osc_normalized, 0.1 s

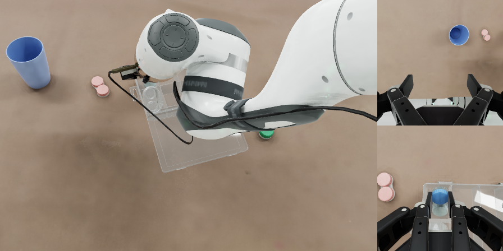R 563 79 58, 52 20 -83, 37 -93 1, 27. L 522 417 356, -4 0 -100, -2 -100 0, 87. Camera 6 -5 711, 54 -2 -84, 4 -100 5

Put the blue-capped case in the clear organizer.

[0.000, 0.000, 0.000, -0.008, 0.006, -0.006, 1.00, 0.000, 0.000, 0.000, 0.000, 0.000, 0.000, -1.00]
